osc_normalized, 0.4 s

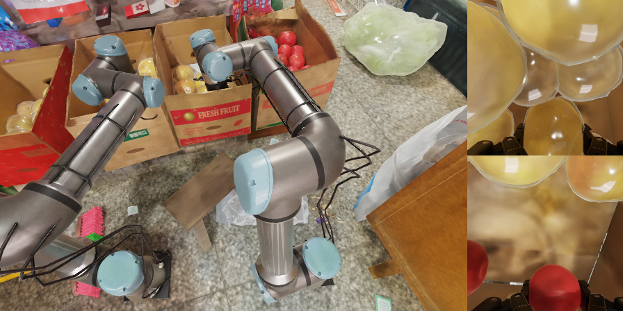R 516 -45 63, -22 -21 -95, 31 -94 13, 56. L 510 268 86, -2 1 -100, 2 -100 -2, 65. Camera -107 -39 795, 52 -2 -85, -7 -100 -2

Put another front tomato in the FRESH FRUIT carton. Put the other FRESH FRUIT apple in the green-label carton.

[-0.007, -0.002, -0.041, 0.000, 0.000, 0.000, -0.27, -0.004, -0.001, -0.037, 0.000, 0.000, 0.000, 0.43]
